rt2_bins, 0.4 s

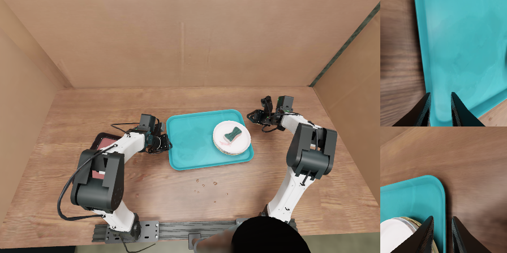R 498 -292 62, 53 48 -70, 9 -85 -52, 22. L 345 123 54, 21 -46 -86, 5 -88 48, 24. Camera -1 37 847, 50 -2 -87, -3 -100 1

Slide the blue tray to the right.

0 132 132 121 127 128 128 192 127 132 120 125 130 134 191
